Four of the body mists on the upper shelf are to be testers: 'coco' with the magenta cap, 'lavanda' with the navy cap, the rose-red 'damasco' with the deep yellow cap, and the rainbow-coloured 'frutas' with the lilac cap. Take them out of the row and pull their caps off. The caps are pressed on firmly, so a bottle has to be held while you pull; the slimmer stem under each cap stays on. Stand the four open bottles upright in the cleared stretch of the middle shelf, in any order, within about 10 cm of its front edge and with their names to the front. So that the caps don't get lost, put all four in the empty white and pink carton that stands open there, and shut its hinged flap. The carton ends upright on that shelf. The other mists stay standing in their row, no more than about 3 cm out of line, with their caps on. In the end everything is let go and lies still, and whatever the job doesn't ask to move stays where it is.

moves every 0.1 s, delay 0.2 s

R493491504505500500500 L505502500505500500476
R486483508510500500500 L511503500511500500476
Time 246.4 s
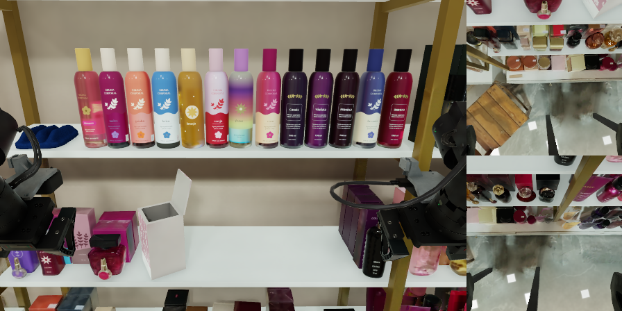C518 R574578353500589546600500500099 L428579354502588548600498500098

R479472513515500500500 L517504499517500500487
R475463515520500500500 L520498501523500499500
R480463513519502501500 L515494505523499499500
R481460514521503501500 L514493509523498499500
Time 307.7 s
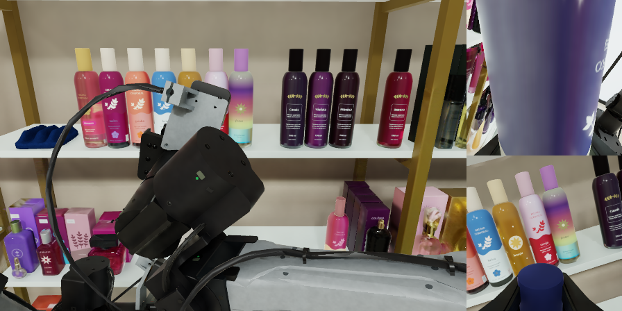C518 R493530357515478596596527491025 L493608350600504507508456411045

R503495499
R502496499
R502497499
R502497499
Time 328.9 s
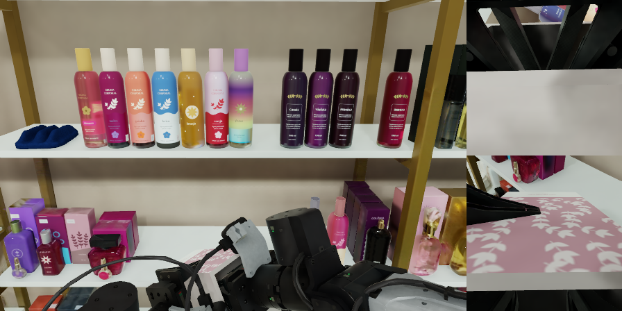C518 R499597359435547560566497575037 L494600362560502580535589471082

R528480473
R533478469
R535484468497499498500
R526496476496499496500
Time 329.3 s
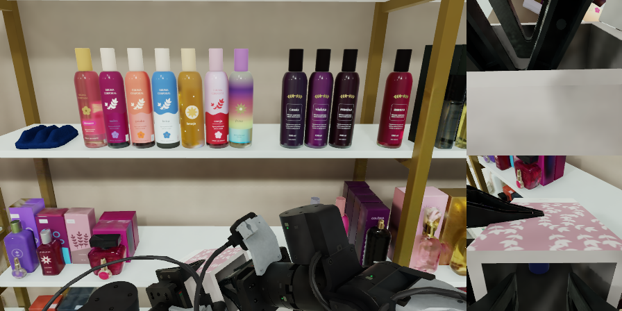C518 R503590355434543561566497575037 L494600362560502580535589471082

R522490483497499497500
R521479488500500499500
R524466491503502501500
R517456500507503504500
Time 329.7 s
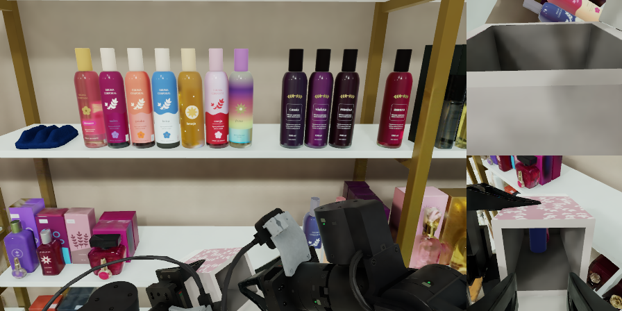C518 R511586349434544561567498574037 L494600362560502580535589471082

R509455508508503505500
R504458517508503506500
R503469515506503504500
R502465517508504506500 L500500503500498497490
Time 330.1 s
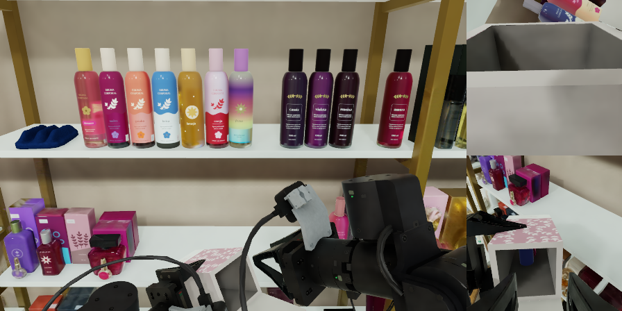C518 R515574350435537566570496571037 L494600362560502580535589471082

R502459519510504507500 L501499506500496495490
R503449524512506509500 L501499508500493492490
R504456520510506508500 L501499508500494493490
R504456520510506508500 L500496510500492490490
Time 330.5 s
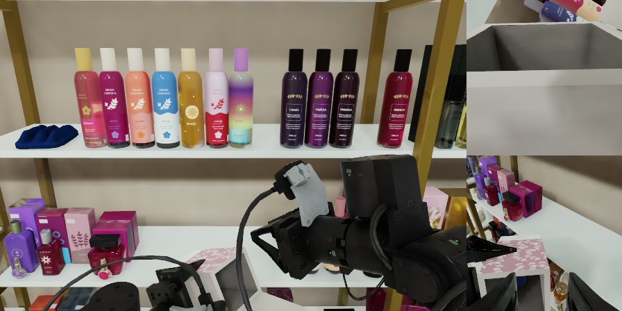C518 R515567356435531570572496569037 L495601363559502581537588471082

R505455521511507508500 L498493513500489487490
R505449526512508509500 L499491515501487485490
R506457521510507507500 L498492512501489487490
R507456521510507508500 L496492512501489486490
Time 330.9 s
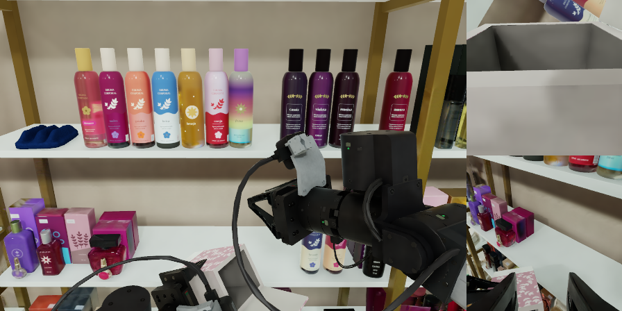C518 R513557362436520574575496566037 L496602366553500585544585472082

R508454522511508508500 L495492513501488485490
R508449525512509509500 L497493515500487484490
R508458520510508507500 L497495511500489487490
R509457520510508508500 L496496510500489487490
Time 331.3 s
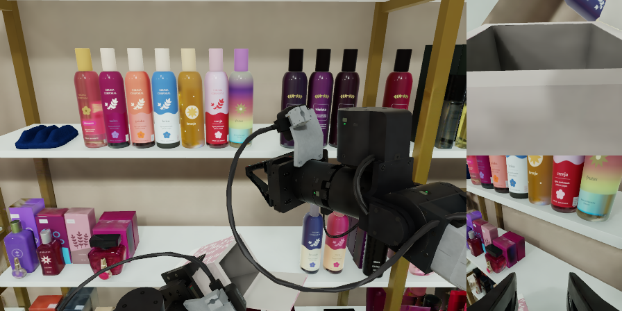C518 R513546369438510578578496562037 L496601369544496590555580477082

R509455521510508508500 L496497511500488486490
R509450525511509509500 L497499513499487485490
R509459519509508508500 L497501510499489488490
R509460519509508508500 L495501510499489487490
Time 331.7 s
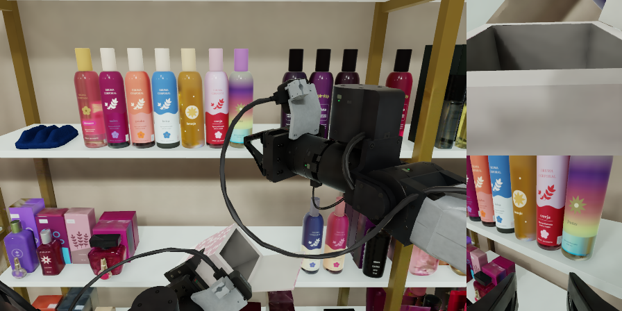C518 R513536376442499581581496558037 L497599373533491594566574483082

R509458521509508508500 L495502511499488487490
R507451526511508508500 L497503513498487486490
R508461520508507507500 L497505509498490489490
R508464521507507506500 L497507509497490488490
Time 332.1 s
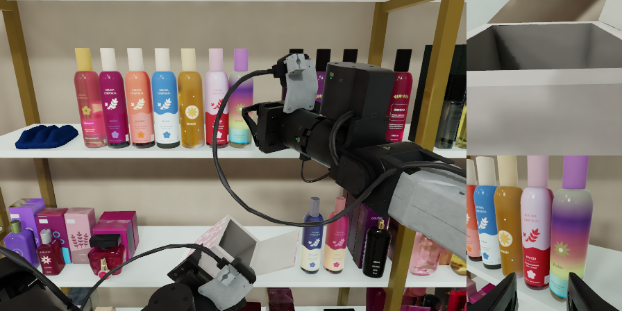C518 R512525382446489584584498554037 L496598377521488597575565492082

R507463523507507506500 L497509511497488486490
R506463523507507506500 L498510512497488487490
R504469523505506504500 L500512514496486485490
R503475522502506503500 L498513515495484484490
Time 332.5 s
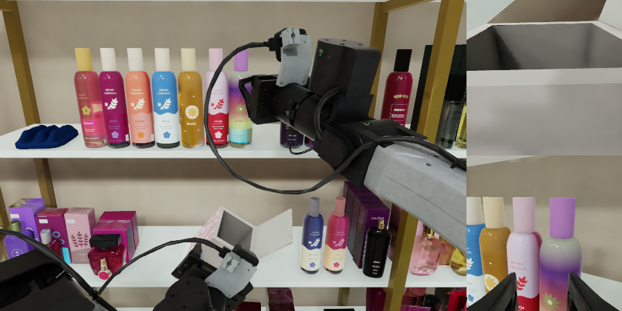C518 R511515390450479584586499550037 L496596380508486599584555501082

R504482515501505502500 L499514518494482482490
R506493509499504501500 L499517519493481482490
R508502505497504500500 L499523519491481483490
R507503504497503499500 L500529519489482485490
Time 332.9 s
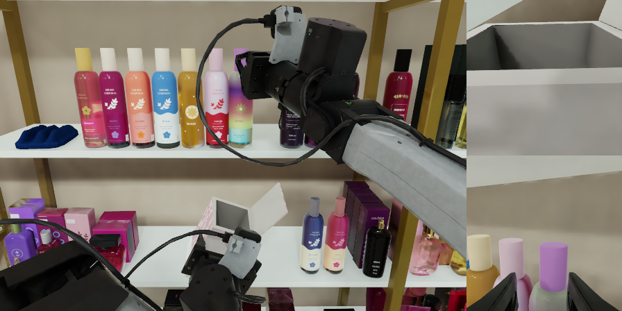C518 R510506395454472584588499548037 L497593386489485598592536516082

R507503504497503499500 L500533519488482487490
R507502504497503499500 L501534519487482488490
R505501503 L501536521487482488490
R504501503 L500538523486482489490
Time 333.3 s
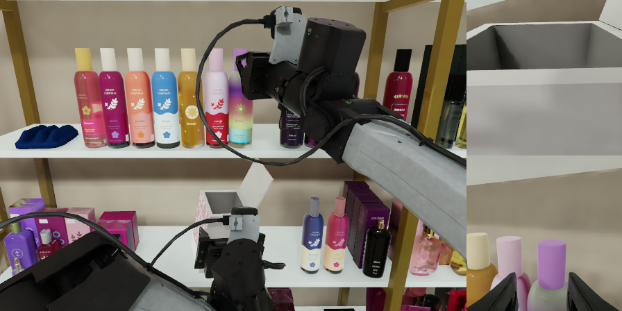C518 R510507396454474585588500547037 L497590392467491594594511533082

R503502503 L496540527487487494490
R501503503 L490541527488491499490
L484541525489493503490
L484541522488495505490
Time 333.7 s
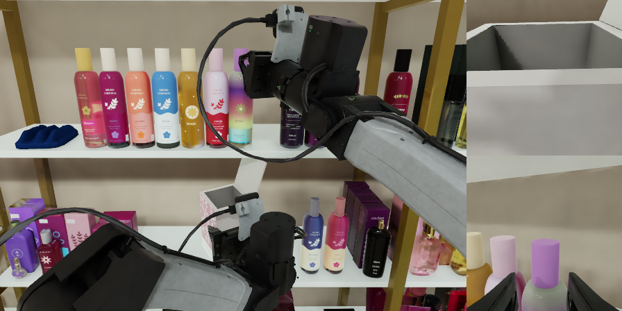C518 R511507396456475586589500546037 L500592400454501589589494546082

R500497498 L490539516488497507490
R500497498 L494536512489499508490
R500498498 L495533510489500508490
R500498499 L494532509490500509490
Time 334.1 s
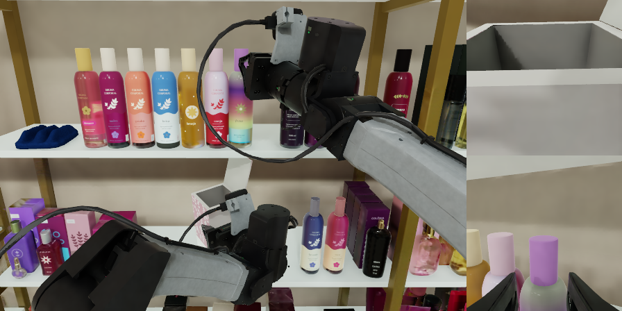C518 R511507397456476586589500545037 L495595407450504586586490550083

L493530510490499508490
L492529509491499508490
L493528509491499508490
L494527507491499508490
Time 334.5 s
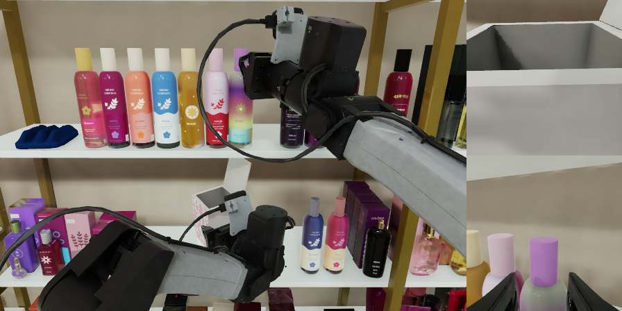C518 R511507397456476586589500545037 L495597410450505587586491550083

L495526505491499508490
L496525503491499508490
L496524502491499508490
L496524501491499508490
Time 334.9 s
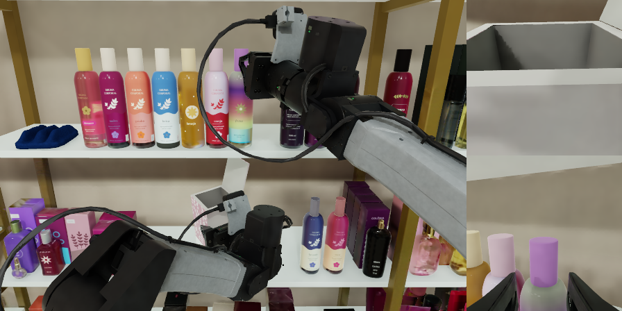C518 R511507397456476586589500545037 L494598412450506587586491550083

L495524501491499508490
L495525501491499509490
L495524500491499508490
L496520499492499507490
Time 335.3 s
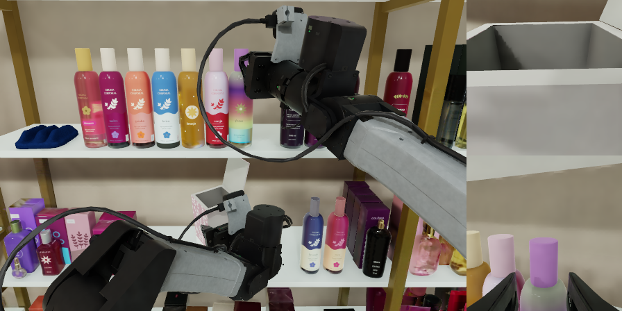C518 R511507397456475586589500545037 L494599412451506587586492550083

L497514498494499506490
L498508498497499503490
L498504498
L499503498
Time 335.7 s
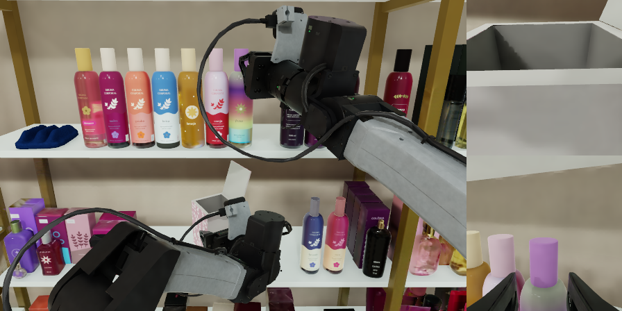C518 R511507396456475586589500545037 L494604413450508586586500551083

L499502498
L498502498
L499502498
L499501498
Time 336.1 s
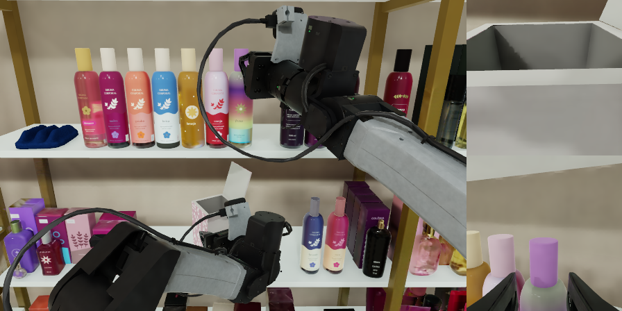C518 R511507396456475586589500545037 L493604413450509586586501551083

hold
hold
hold
hold
hold
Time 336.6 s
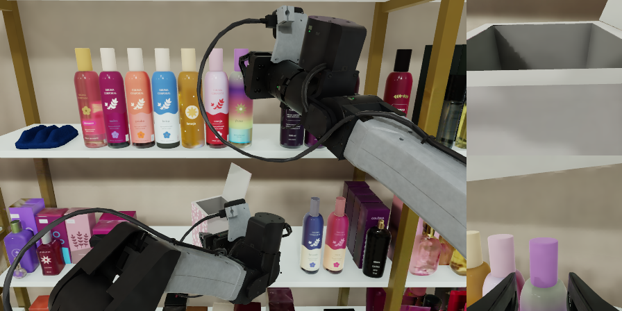C518 R511507396456475586589500545037 L493604412449509586586501551083

hold
hold
hold
R497496510501495500500 L500504500
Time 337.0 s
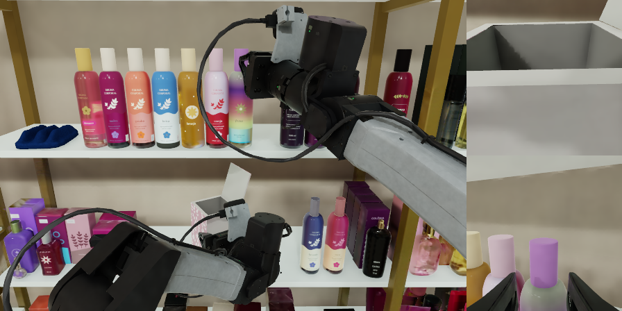C518 R511507396456475586589500545037 L493604412449509585586501551083

R493492519501491500500 L500509500
R487496526500491500500 L500513501
R479508528497492499500 L501514501
R477518523494494498500 L501513501
R478518519493496498500 L501512501
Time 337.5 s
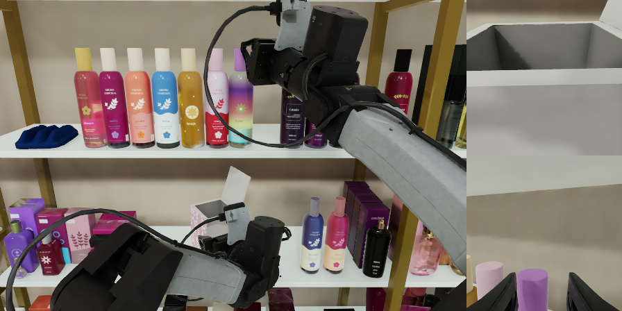C518 R511501402453469583587498549037 L493607412449509585586502551083

R484516511494497499500 L501508501
R489512505495498499500 L501505501
R492513503495498499462 L502505501498502501517
R493512503495499499462 L502505501498502501517
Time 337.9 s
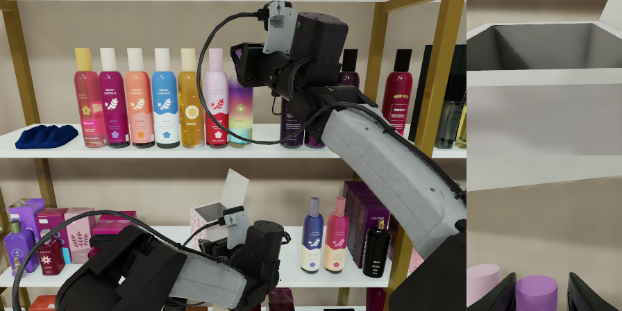C518 R507503407450471582586498552037 L493608412448508585585500552083

R493512503495499499475 L502506501498502501513
R493512503495499499475 L503509501496502503500
R493511503495499499475 L503511501495503504500
R494511503495499499490 L503511501495503504500
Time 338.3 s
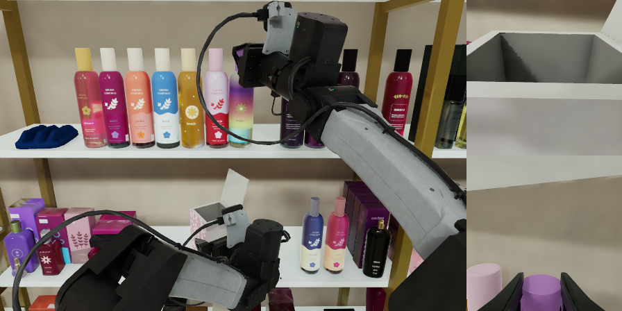C518 R507503407450471581585498552026 L492607412447506585585496553097

R494511503496499500490 L502511501495503504500
R495511504496499500490 L502510501495503504500
R496508504496499500490 L509506489496502503500
R497505504496499500490 L515500476497501502500
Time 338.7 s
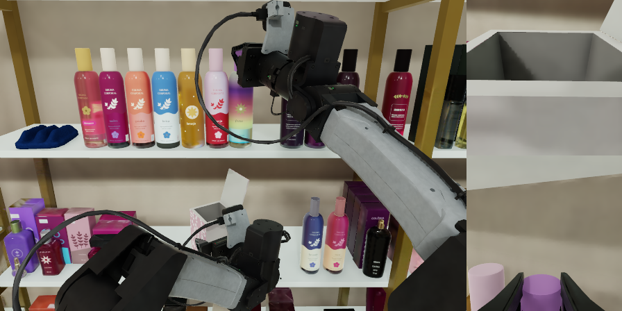C518 R507503406450472582586498552026 L493607412448507585585497552097

R498503504496500500490 L518494464
R499501503497500500490 L520484456
R500499501 L515476455503498498500
L505479469503497497500
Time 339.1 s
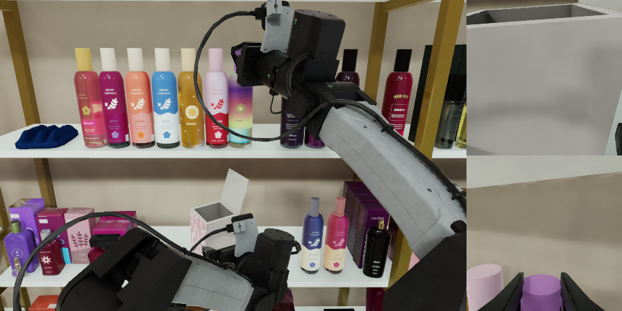C518 R506503407450473583586499551026 L498610406451510587587504549097

R500497499 L497484468503497498500
R501494498 L493489463502499498500
R502492497 L491488456502500499500
R502492497 L495486465503500498500
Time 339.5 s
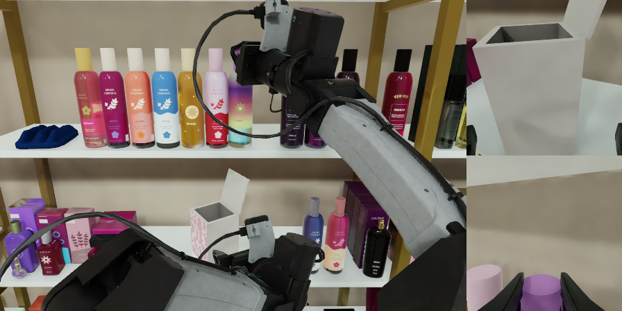C518 R506503407450475583586499551026 L503605395453510588588503547097

R503491489 L493483471503506496500
R503490481501501501490 L486485474503512495500
R503490471 L482486477502518494500
R503490462 L488479482503523491500
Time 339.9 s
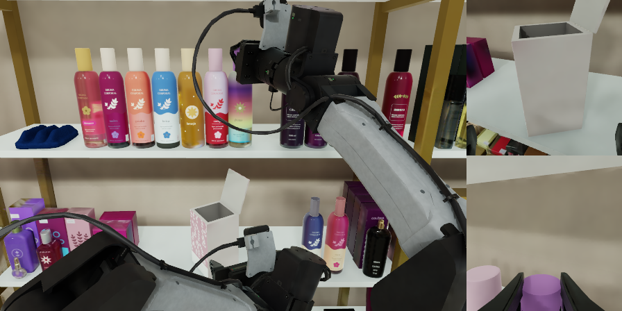C518 R506503408450476583586500551026 L502604383459510590591504541097

R504490457 L494476487504526490500
R506490457 L495478488503527491500
R506493460503502501490 L495482488503528492500
R506497461503505501490 L496483487503529492500
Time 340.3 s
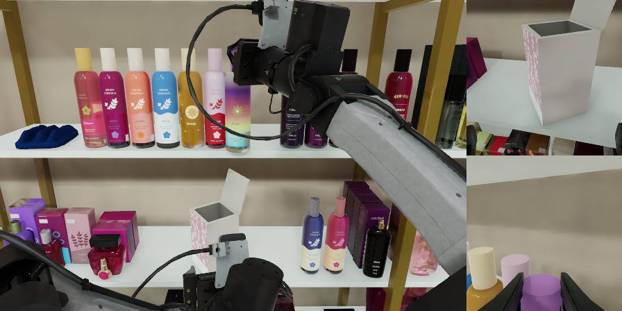C518 R504503398449478583585501552026 L495601376479513597598501521097

R503506465502509500490 L497483486502529493500
R507500466506513501490 L498483486502530493500
R514486464512518504490 L499484484502530494476
R521474463516521506490 L499489482501531495476
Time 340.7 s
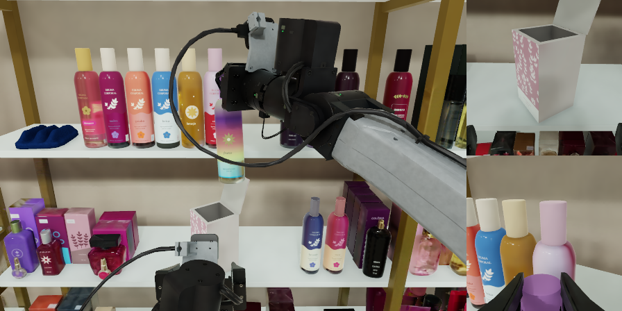C518 R498517390448492585585502552026 L490597371504513599600495496097

R524465465519522508490 L501493480500532497487
R525462468519523509490 L501494479499532497500
R526465471518523510490 L502495478499533497500
R525468473517524510490 L503496476499533497500
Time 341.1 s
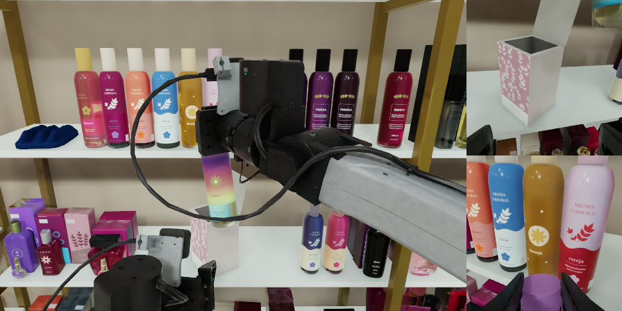C518 R492532382458501591590496542026 L485593367530511595595488471075

R525472474516524511490 L503497474499534497500
R525473476515524511490 L504496472499535497500
R526475477514523512490 L503495471499536497500
R526476478513523513490 L503494469500536497500
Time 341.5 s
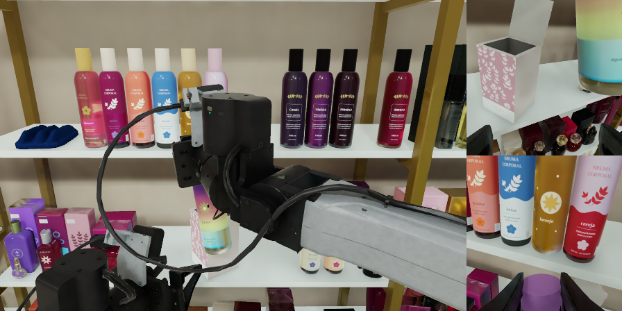C518 R489541375472500596595489528026 L481590363553510584584485449075

R524481480511523513490 L503492467500536496500
R521487482510523512490 L503487466501537496500
R517494484508523511490 L502485468502535496500
R514500486506522510490 L501483472503532496500
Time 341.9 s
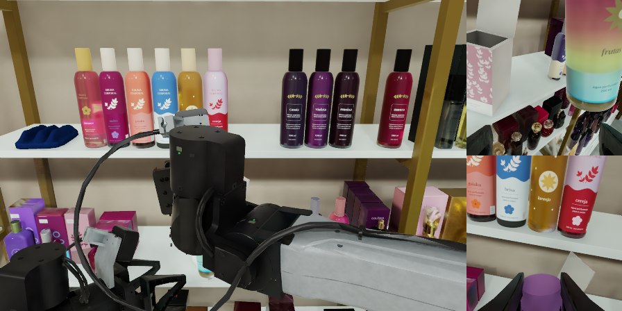C518 R488546369487497599598487512026 L477590357574510566567479428075

R516492490506517510490 L503484477505524497500
R518489491506515511490 L503485480505520498500
R519487491505514511490 L502486484505516498500
R516488491505512511490 L499486490505512498500
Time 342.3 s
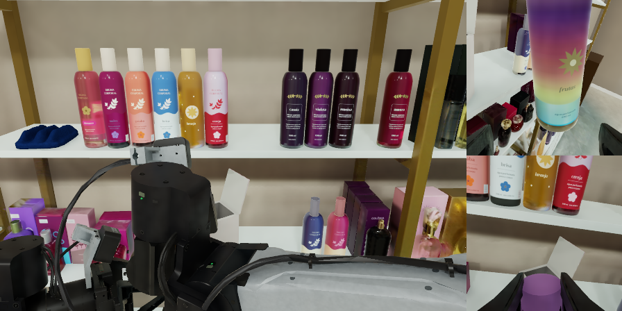C518 R485554365502496600599485497026 L476589351589507546546475415075

R512492492504510509490 L499489493504508499500
R512492494504509508490 L500489496505506500500
R513491495504508508490 L500489498505504500500
R512489495504507508490 L500490500505502500500
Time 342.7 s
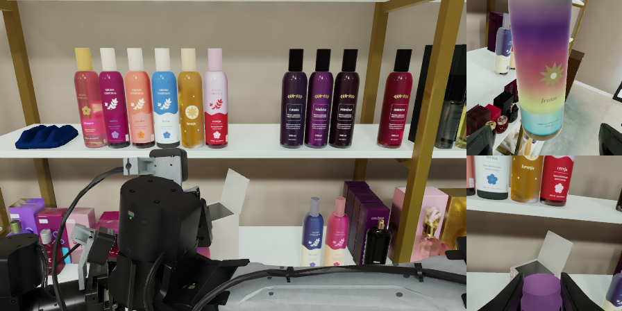C518 R486556362512495599598487487026 L477588348593505536537475410075

R511489495503506508490 L499492501504501500500
R510489496503506508490 L499492501504501500500
R510491496503505507490 L499493501503501500500
R510489498503504507490 L499494501503500500500
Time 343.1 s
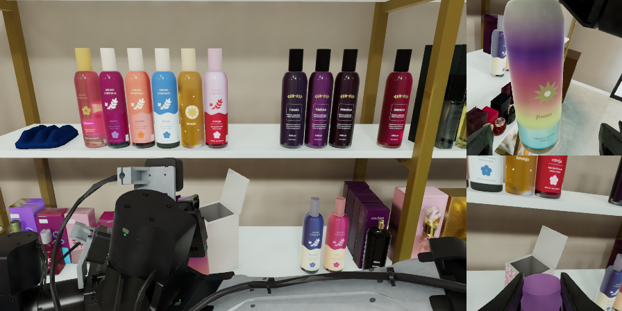C518 R486558361518495598597487482026 L477587347594505535535476409075

R511486498503503507490 L500496501
R511484499504502507490
R510484500504501507490
R509485500504501507490
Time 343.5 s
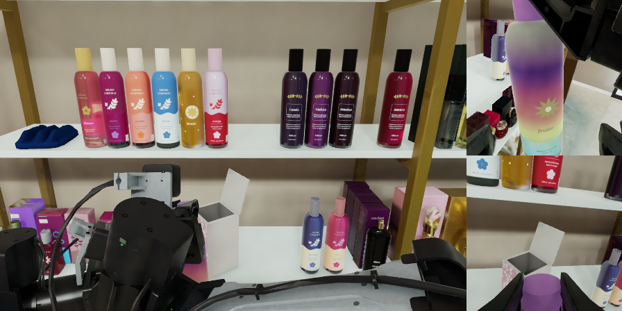C518 R486560360521495598597487478026 L477585348594504534534479408075

R509486500503501506490
R508487500503501505490
R507489500502500504490
R507491501502500504490
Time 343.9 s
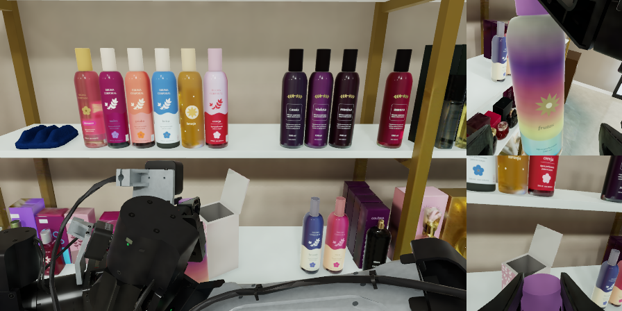C518 R486558360522494597597490478026 L477585348594504534534479408075

R505492500501500503490
R504493500501500503490
R504493500
R504493500
R503495500
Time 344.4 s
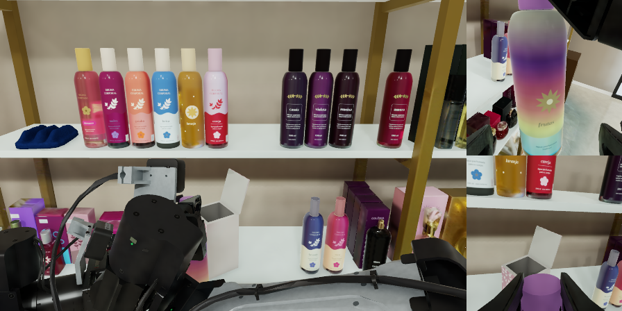C518 R487557360522494597597491477026 L477585348594504534534479408075

R501497500
hold
R498501501
R498500500
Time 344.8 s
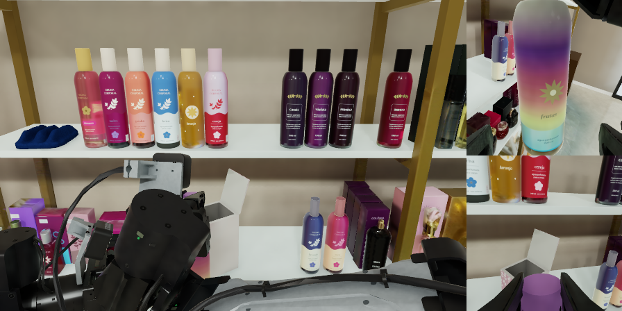C518 R488556360522494597597494477026 L477585348594504534534479409075

hold
hold
hold
hold
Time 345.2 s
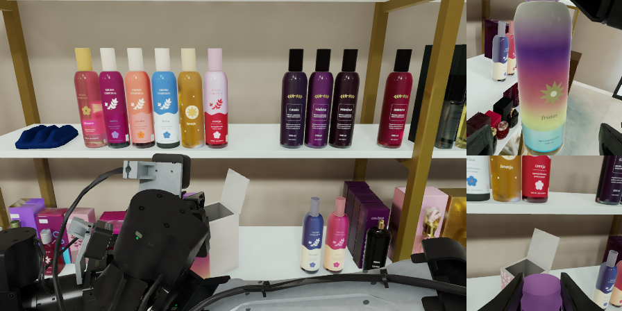C518 R488556360522494597597493477026 L477585348594504535535479409075

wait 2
R498501500
R499501501
R499502501 L509501503500504499500
R499502501 L519502506500508498500
R499502500 L528503509501511496500
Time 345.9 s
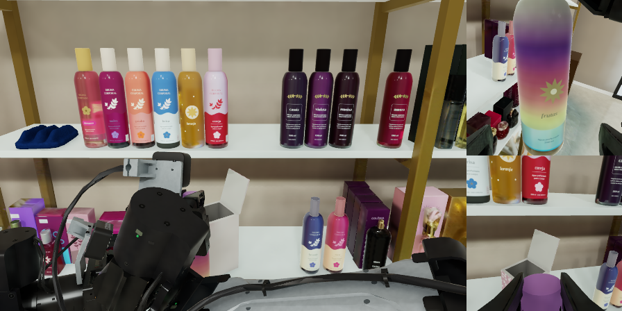C518 R488555360522494597597494477026 L477585348594504535534479409075

R499502500 L532502511502511495500
R499502500 L529498510504510495500
R499502500 L527495509505509495500
R499502500 L520492507506507495500
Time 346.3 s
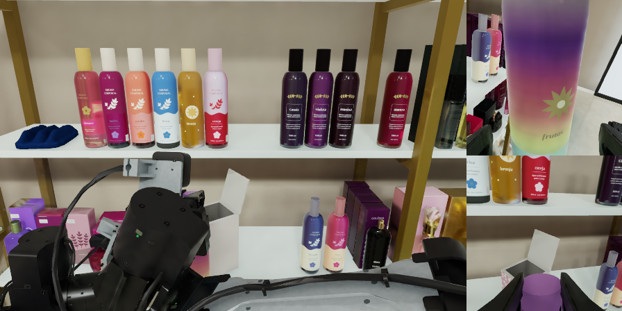C518 R488555360522494597597494477026 L486589351597502522522474406075

R499502500 L515492505506505496500
R499502501 L508493503505503497500
R499502501 L503494501504501498500
R499502500 L501496501503500499460
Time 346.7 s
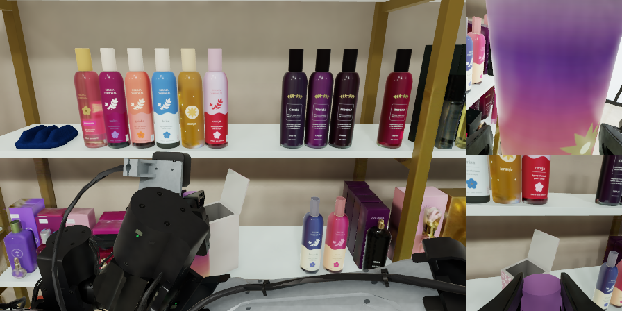C518 R488555360522494597597494477026 L492588353599497514513475404075

R499502500 L501499500502500499460
R499502500 L501501500501500500460
L501501500501500500460
L501501500501500500460
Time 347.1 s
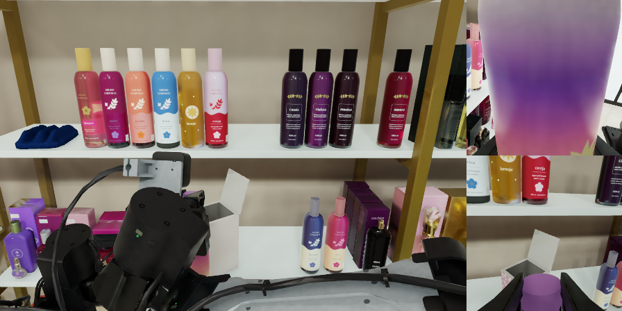C518 R488555360522494597597494477026 L493587353599496513512477403046

L501501500501500500460
hold
hold
R501487500504497505490 L501513496494502501490
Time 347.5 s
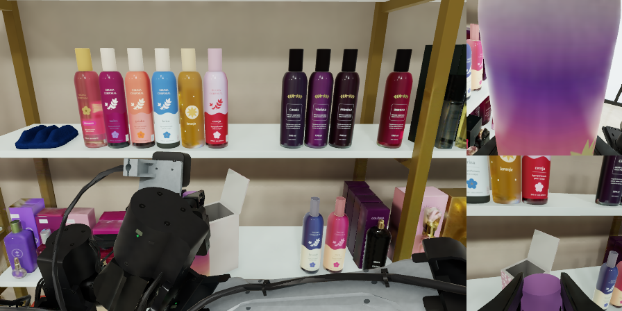C518 R488555360522494597597494477026 L493587353599496513512477403046

R504472499508495510490 L502525492487505502490
R506458497512493515490 L502536487480507503490
R508446496515491519490 L502545483475509504490
R509443495516490520490 L502547482473509505490
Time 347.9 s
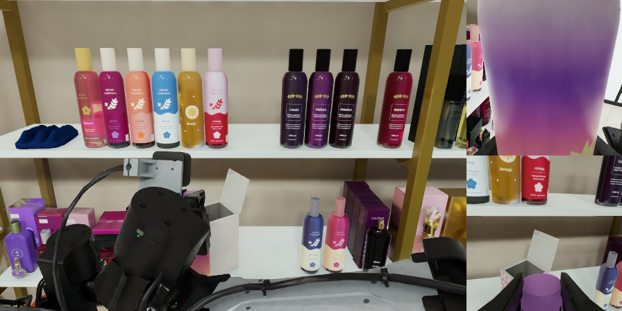C518 R488555360523493597597494477026 L493587353599496513512477403046

R511435494517489522490 L502553479470510505490
R513428493519489524490 L502558476467511506490
R513429493519489524490 L502558476467511506490
R513429493519489524490 L502556477467511506490
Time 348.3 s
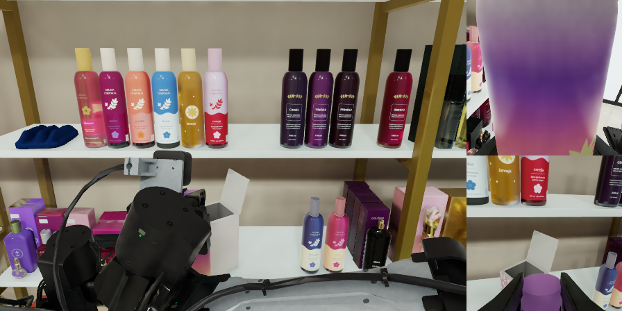C518 R489555360523493597597494477026 L493587353599495513512478403046

R512433490518488522490 L501545480468509504490
R511455490512492515490 L499524486481506502490
R505478494506496507490 L498509488491505500490
R502486497503497504490 L498507488494505500490
